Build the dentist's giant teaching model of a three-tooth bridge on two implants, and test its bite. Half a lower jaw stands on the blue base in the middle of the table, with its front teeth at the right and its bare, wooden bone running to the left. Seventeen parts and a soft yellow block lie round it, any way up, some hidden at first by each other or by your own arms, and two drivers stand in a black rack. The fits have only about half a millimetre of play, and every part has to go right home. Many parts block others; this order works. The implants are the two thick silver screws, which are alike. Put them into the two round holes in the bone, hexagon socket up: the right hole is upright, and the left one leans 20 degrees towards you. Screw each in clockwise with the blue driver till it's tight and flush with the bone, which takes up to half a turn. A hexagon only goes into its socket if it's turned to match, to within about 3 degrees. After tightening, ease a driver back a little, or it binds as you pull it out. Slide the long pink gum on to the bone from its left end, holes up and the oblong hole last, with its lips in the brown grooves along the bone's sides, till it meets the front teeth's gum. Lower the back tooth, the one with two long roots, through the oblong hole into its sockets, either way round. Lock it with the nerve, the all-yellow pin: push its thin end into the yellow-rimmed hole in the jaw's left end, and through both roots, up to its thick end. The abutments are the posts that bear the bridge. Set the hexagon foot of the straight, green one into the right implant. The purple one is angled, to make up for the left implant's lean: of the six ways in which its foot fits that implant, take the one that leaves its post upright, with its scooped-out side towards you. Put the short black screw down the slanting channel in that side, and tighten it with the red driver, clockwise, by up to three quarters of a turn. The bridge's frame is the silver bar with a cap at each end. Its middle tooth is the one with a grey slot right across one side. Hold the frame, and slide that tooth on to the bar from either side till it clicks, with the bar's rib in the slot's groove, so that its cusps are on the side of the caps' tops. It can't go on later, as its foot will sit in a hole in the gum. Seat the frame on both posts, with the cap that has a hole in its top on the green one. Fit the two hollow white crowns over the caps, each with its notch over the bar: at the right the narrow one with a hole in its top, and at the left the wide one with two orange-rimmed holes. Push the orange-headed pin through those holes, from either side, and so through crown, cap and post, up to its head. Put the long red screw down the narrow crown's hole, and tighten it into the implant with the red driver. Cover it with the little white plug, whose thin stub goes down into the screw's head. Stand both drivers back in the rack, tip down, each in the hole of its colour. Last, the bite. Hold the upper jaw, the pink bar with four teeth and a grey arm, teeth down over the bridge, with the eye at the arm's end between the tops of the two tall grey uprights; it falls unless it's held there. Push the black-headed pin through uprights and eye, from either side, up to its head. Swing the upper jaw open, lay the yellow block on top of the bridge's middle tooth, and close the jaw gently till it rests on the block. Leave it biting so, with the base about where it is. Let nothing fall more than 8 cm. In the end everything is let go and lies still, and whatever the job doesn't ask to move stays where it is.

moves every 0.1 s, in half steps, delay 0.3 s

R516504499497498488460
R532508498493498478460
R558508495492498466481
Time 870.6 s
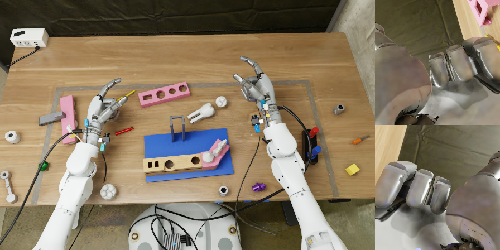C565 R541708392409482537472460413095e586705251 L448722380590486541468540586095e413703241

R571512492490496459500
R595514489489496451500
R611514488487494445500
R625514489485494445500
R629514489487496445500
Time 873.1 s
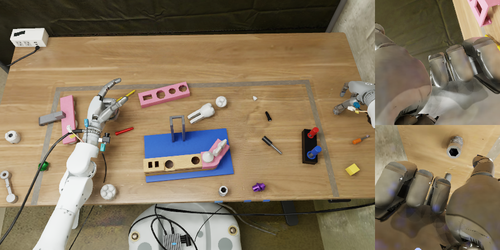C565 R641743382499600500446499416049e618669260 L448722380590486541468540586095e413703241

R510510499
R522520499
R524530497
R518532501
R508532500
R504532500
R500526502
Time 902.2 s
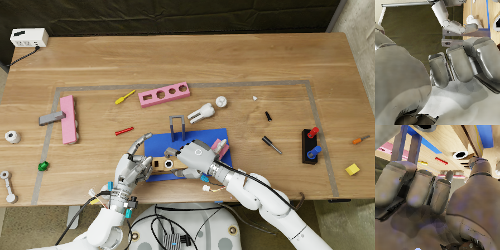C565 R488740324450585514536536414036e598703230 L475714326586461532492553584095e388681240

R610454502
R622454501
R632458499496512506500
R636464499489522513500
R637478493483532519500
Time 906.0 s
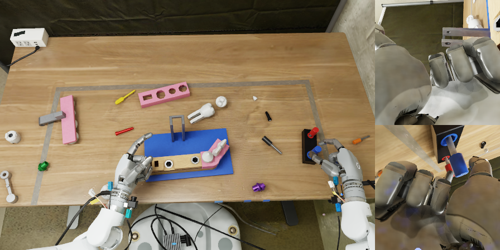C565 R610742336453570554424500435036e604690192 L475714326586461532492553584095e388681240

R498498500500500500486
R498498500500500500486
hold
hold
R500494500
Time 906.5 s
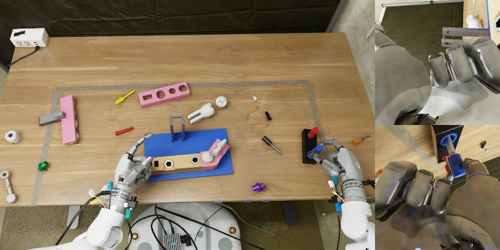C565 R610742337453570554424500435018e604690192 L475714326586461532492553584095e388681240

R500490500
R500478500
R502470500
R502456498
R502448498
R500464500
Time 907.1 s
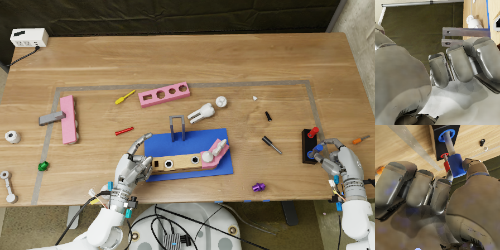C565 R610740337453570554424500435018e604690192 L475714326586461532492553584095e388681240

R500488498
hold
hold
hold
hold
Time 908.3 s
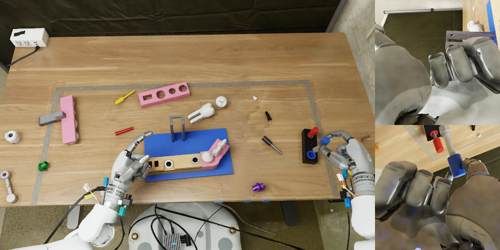C565 R607721336453570554424499435018e606685187 L476710326590462523501555584095e384675241

R386408492504494500490 L536490506502520500500
R372422493506478502490 L516496505502510500500
R368434493506466504490 L506498502
R368456491504464504490
R366466491506462504490
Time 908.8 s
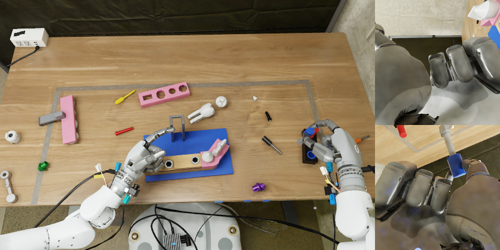C565 R587699334453570554424499435018e607684186 L488706326592462503520554582095e385673246

R360488491506460504490
R364504491504462502490
R368528491502462500490
R368538493504462498490
R378562493504464496490
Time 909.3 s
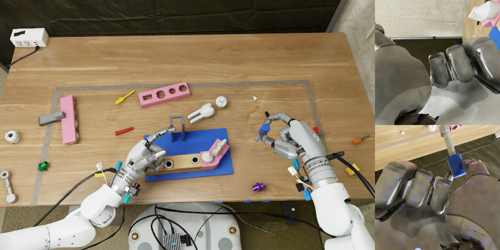C565 R549689331434566536452500412018e612684196 L489706327592462501521554582095e385673247

R384576494504464496490
R402590495502468496490
R418594498502470496490e502512580
R442588501502476496490e495514564
R462580504502484494490
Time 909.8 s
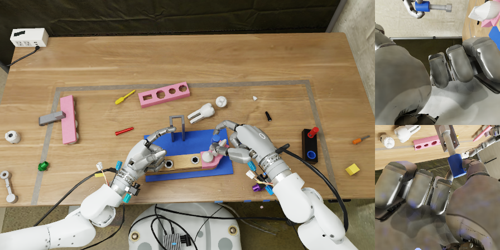C565 R518703329426566515483503402018e616685212 L489706327592462501521554582095e385673247

R482562505500492498490
R494548504
R500526506
R500510504
hold
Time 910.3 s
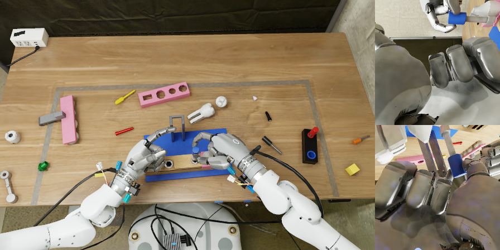C565 R507723328426567504499504400018e614688224 L489706327592462501521554582095e385673247

hold
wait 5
R500500500500494498490
R500502500500488496490
R504502502498486494490
R506502502498486494490
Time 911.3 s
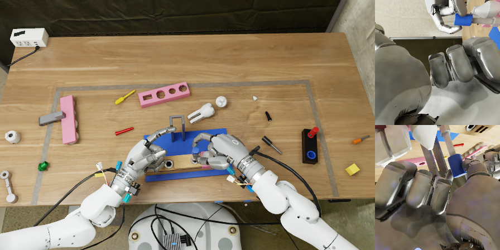C565 R507725328426567504499504400018e614689225 L489706327592462501521554582095e385673247

R504504502498488496490
R504510502498492496490
R502508502
hold
hold
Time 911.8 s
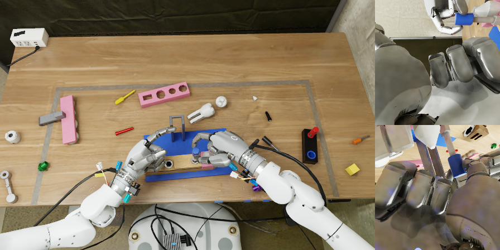C565 R507726328429570495510503401018e615687229 L489706327592462501521554582095e385673247

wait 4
R500500500498498500490
R500500500498496502490
hold
hold
hold
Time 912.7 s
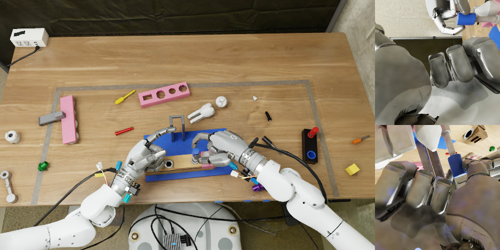C565 R507726328430571493512502401018e615687231 L489706327592462501521554582095e385673247

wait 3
R498502500
hold
R500504500
R502504500
R502504500
R500504500
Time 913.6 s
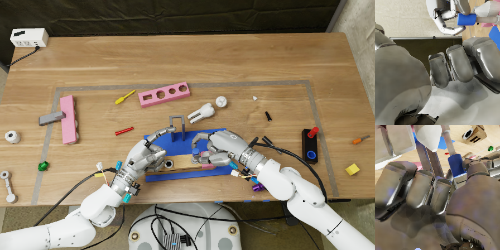C565 R507727328429570492513502401018e615687231 L489706327592462501521554582095e385673247

R500506502
R500506502
R500506500
hold
R500504500
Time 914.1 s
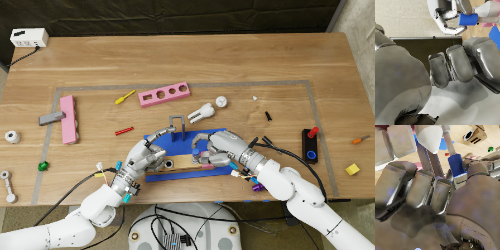C565 R507728328429570492513502401018e615688231 L489706327592462501521554582095e385673247

R500506500
R500506500
R500504500
R500504500
R500504500
hold
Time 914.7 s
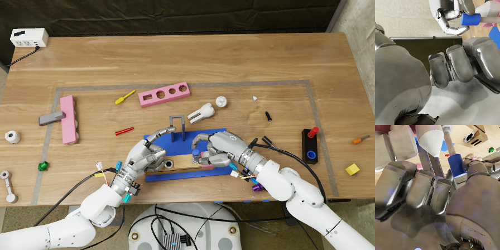C565 R507729328429570492513502401018e614688231 L489706327592462501521554582095e385673247

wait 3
R500502500500504498490
R500502500500510498490
R500502500500516500490
R502502498500520500490
R502502498500524500490
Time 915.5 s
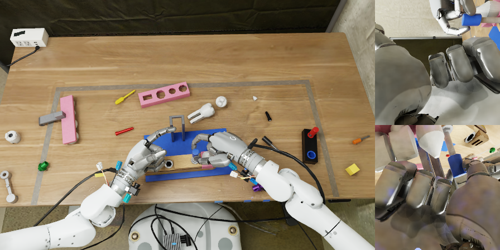C565 R507729328429571493512502401018e614689230 L489706327592462501521554582095e385673247

R502502498500528500490
R500502498498534500490
R500502498498538500490
R500502496500540502490
R500502496500540502490
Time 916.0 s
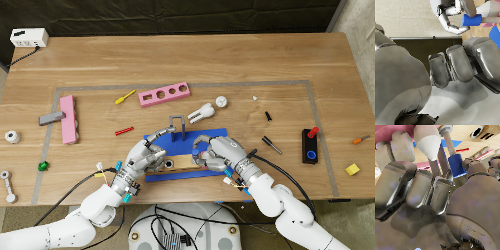C565 R507729329430571508491502400018e611692222 L489706327592462501521554582095e385673247

R498504496500540502490
R496504498498540502490
R496506498498540502490
R496504498498538502490
R496504498498538500490
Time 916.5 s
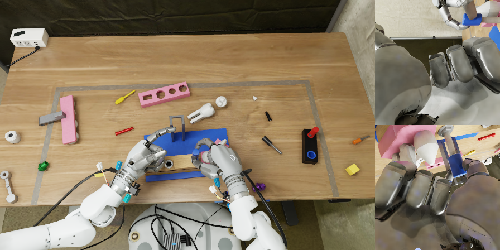C565 R507729329437570533456503410018e598702213 L489706327592462501521554582095e385673247

R494506498498540500490
R494506500498528502490
R494506500498514502490
R496506500
R498506498
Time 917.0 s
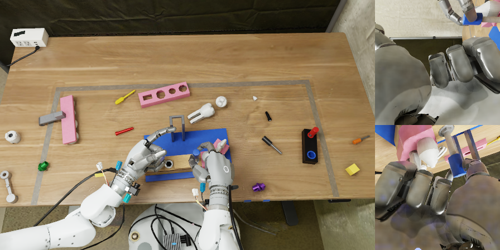C565 R507730329452570552428503430018e576712208 L489706327592462501521554582095e385673247

R498504498
R498504498
R500500500
hold
hold
hold
